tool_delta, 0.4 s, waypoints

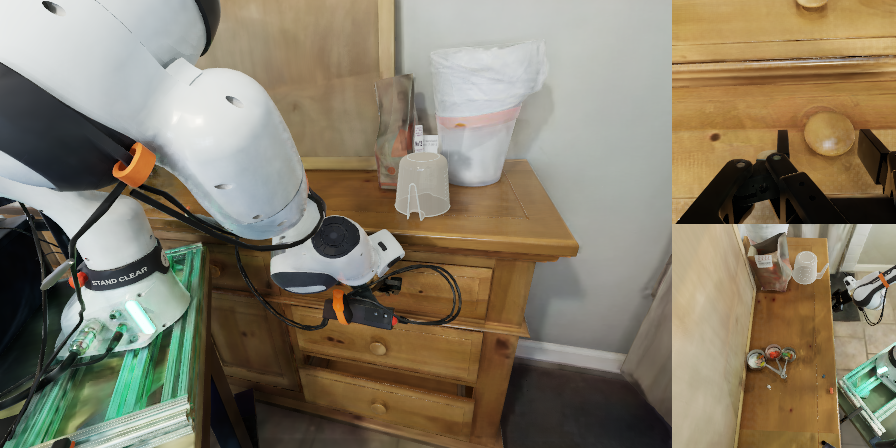R 46 509 615, 21 78 58, -94 0 33, 53. Camera 355, -5 47 88, 100 10 0

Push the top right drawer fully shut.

R519509409497506496534
